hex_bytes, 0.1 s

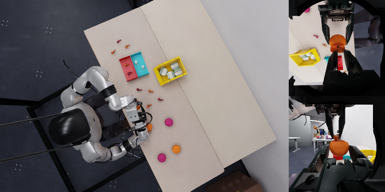R -43 928 18, -23 -26 94, 97 -3 23, 49. L -57 895 34, 9 100 -3, -97 8 -21, 16. Camera 1077, 0 100 8, 100 0 0

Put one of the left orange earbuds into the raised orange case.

800800800800800800ED1809806824803846801E34
